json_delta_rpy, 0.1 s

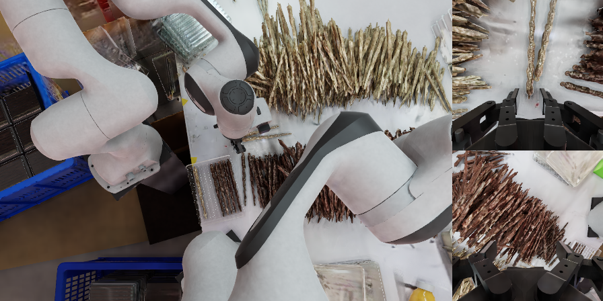R 331 -223 309, -1 -3 -100, -100 0 1, 85. L 232 62 32, -1 -1 -100, -36 -93 1, 29. Camera 73 -97 994, 12 14 -98, 77 -64 0

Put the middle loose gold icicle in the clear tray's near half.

{}
